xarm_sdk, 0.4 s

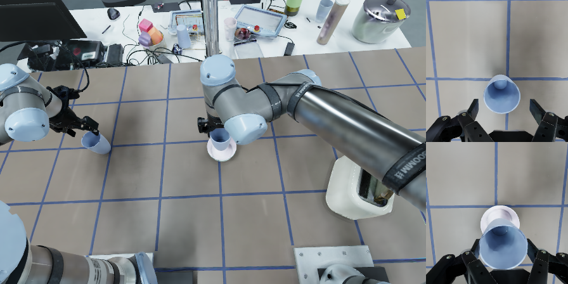R 497 -13 168, 0 -1 -100, 0 -100 1, 79. L 542 502 140, 0 0 -100, 1 -100 0, 88. Camera 180 -6 799, 42 3 -91, -4 -100 -5
right.set_servo_cartesian([496.6, -13.2, 168.2, 179.6, -0.1, 0.2])
right.set_gripper_position(767)
left.set_servo_cartesian([541.8, 501.8, 140.1, 179.8, 0.2, 0.3])
left.set_gripper_position(850)

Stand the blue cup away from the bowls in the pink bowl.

right.set_servo_cartesian([497.3, -13.9, 135.9, 179.7, -0.1, 0.1])
right.set_gripper_position(379)
left.set_servo_cartesian([541.7, 501.8, 139.9, 179.8, 0.3, 0.3])
left.set_gripper_position(849)
